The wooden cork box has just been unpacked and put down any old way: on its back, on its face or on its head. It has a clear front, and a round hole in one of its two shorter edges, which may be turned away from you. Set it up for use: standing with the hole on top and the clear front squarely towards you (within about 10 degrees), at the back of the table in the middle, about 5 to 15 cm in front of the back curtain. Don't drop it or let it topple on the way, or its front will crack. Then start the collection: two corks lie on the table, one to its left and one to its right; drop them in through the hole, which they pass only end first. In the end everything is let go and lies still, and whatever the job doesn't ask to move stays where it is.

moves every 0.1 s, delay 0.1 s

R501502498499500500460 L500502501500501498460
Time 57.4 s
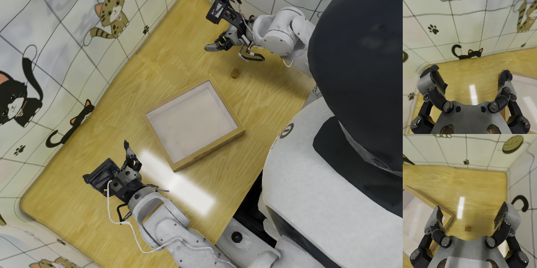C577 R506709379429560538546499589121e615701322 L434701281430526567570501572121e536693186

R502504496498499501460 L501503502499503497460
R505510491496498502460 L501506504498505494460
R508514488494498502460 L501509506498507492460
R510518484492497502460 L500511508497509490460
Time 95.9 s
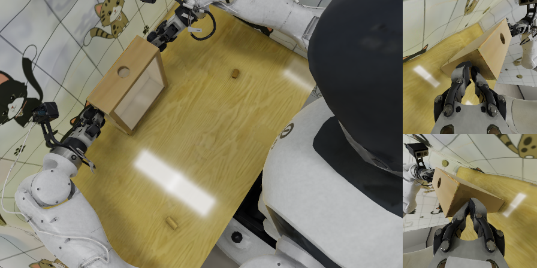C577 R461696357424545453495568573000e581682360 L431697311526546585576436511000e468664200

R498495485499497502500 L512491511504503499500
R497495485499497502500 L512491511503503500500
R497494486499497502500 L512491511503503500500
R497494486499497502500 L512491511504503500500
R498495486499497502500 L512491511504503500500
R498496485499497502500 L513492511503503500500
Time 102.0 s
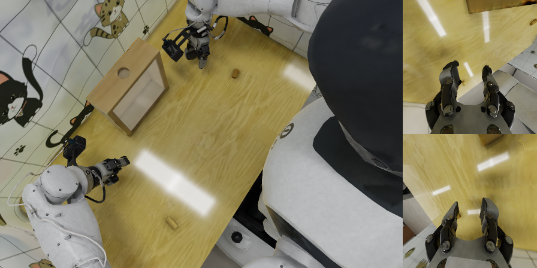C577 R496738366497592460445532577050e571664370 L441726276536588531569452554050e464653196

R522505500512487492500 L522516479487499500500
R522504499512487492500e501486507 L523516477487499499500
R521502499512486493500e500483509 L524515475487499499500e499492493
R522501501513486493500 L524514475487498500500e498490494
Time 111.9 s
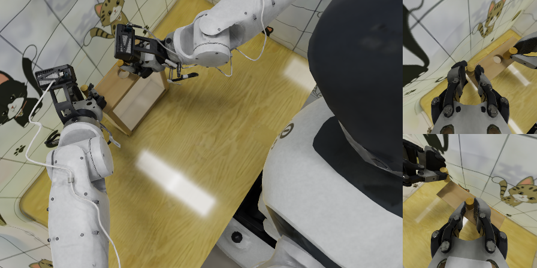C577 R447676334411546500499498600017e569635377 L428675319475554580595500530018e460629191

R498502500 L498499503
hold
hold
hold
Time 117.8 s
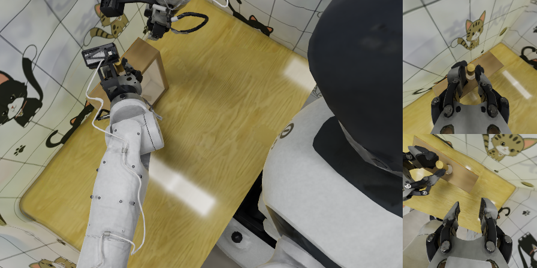C577 R469663351463592508510495599045e566609372 L447676336469543585594500534018e458637204

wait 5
L500503500
L500506499
L501509499
L501511499
L500510500
L500506500
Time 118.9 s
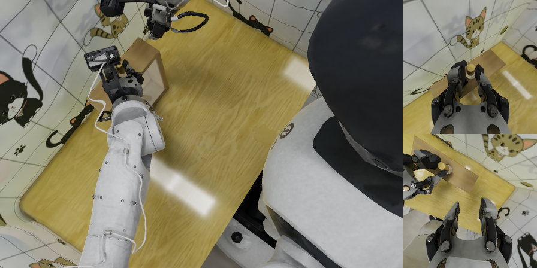C577 R469663351463592508510495599045e566609372 L447679336469543585594500534018e458639204

L501505500
L501507500
L501506499
L501505499
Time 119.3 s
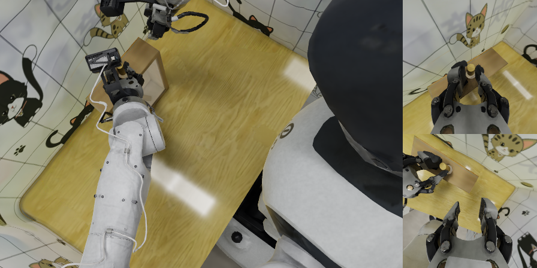C577 R469663351463592508510495599045e566609372 L447681336469543585594500534018e458640205

L501504500
L501504500
L501503500
hold
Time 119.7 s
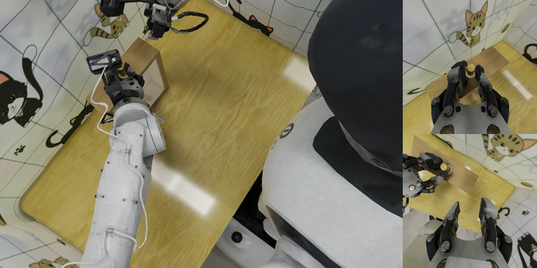C577 R469663351463592508510495599045e566609372 L447682336469543585594500534018e458640205

hold
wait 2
L500500500500500500528
L500500500500500500528
L500500500500500500524
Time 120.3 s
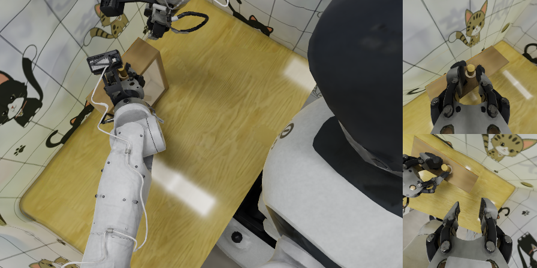C577 R469663351463592508510495599045e566609372 L447683336469543585594500534030e458640205

L500500500500500500507
hold
hold
hold
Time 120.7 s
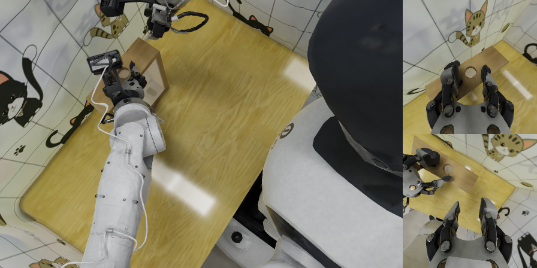C577 R469663351463592508510495599045e566609372 L447683336469543585594500534045e458640205

hold
hold
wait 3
L499496498498500500500
L499492495497499500500
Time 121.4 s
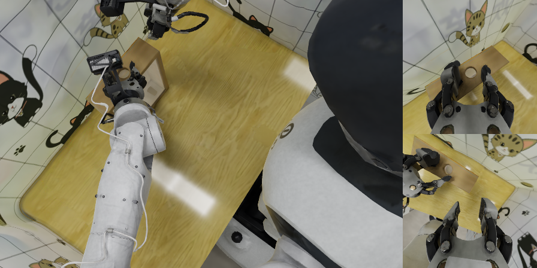C577 R469663351463592508510495599045e566609372 L447683336469544584594500534045e458640205

L497486488494497500500
L496483481491496500500
L493478474488495500500
L491478469485493500500
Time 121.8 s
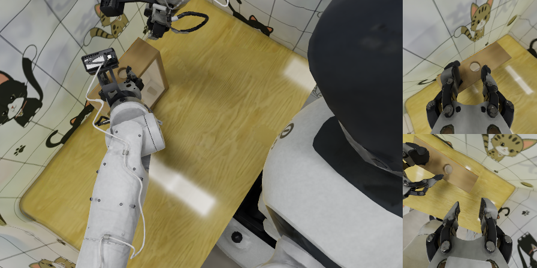C577 R469663351463592508510495599045e566609372 L445679330466554577592503538045e458634203

L487478467485492500500
L485481466484492499500
L483484469486492499500
L483485474489493499500e501488498
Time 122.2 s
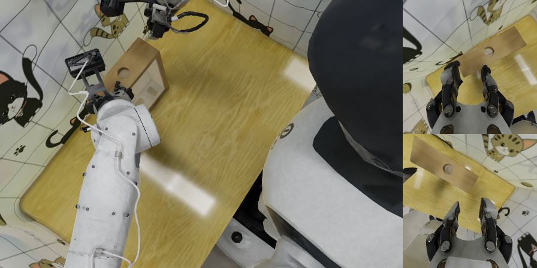C577 R469663351463592508510495599045e566609372 L441673316460571558588511547045e458624200

L487490481492495499500e501494499
L491492489495497499500
L495495495
L498498499
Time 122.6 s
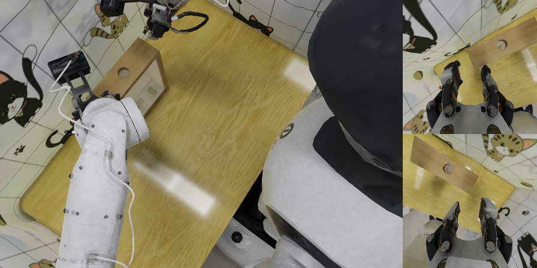C577 R469663351463592508510495599045e566609372 L436669309458577547585516550045e458620200

hold
hold
hold
hold
